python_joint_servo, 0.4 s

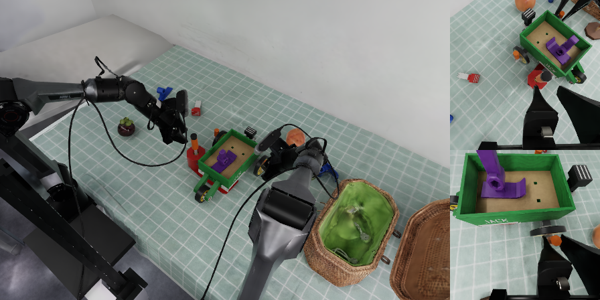R joints 9 120 -87 41 53 -99, 436 -110 78, 14 55 -82, 99 -11 10, 29. L joints -20 85 -58 -19 41 40, 324 132 151, 36 -35 -86, -73 -68 -3, 38. Camera -67 -331 826, 49 38 -79, 61 -79 -1
right.servo_j([0.165, 2.091, -1.522, 0.709, 0.928, -1.724])
right.gripper.move(0.029)
left.servo_j([-0.350, 1.482, -1.018, -0.339, 0.708, 0.691])
left.gripper.move(0.038)

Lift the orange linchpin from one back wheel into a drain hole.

right.servo_j([0.165, 2.091, -1.521, 0.709, 0.927, -1.724])
right.gripper.move(0.008)
left.servo_j([-0.331, 1.511, -1.145, -0.365, 0.824, 0.765])
